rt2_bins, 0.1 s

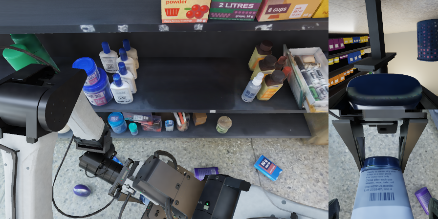R 138 14 44, 23 34 -91, 90 -43 7, 89. L 158 49 -29, -41 -88 -25, 89 -44 9, 58. Camera 54 4 554, 53 0 -85, 0 -100 0

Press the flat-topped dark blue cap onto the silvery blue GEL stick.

0 126 124 137 128 129 127 24 128 128 128 128 128 128 211
